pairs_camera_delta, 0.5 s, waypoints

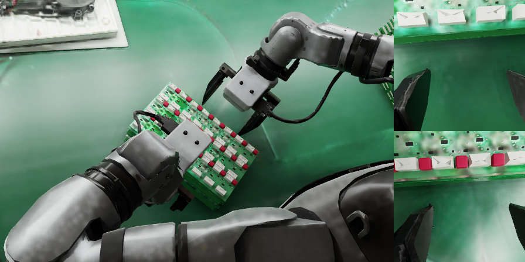R 46 -26 867, -54 66 52, -76 -65 4, 72. L -59 79 770, -5 17 98, 76 65 -7, 71. Camera 724, 33 -44 -84

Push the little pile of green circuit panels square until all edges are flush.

R: position x=+42 y=-1 z=-6 rotation rx=-12.6 ry=-3.9 rz=+14.2 grip=-1 | L: position x=-24 y=-20 z=-22 rotation rx=+4.0 ry=+17.0 rz=+8.7 grip=+1
